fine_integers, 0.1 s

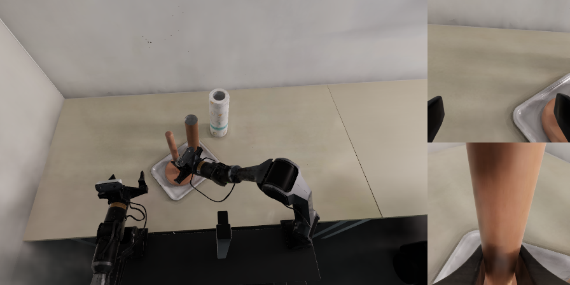R 283 135 124, 50 75 -43, 83 -55 -1, 25. L 200 299 179, 92 2 -39, 4 -100 6, 100. Camera -148 -4 1003, 50 -1 -87, -6 -100 -2
28275,13450,12360,-20265,-10818,-12758,2547,20027,29920,17903,25923,1013,17271,9980

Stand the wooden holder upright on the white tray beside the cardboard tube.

28000,13372,11538,-20356,-10971,-12582,728,20022,29920,17890,25924,1018,17265,9980
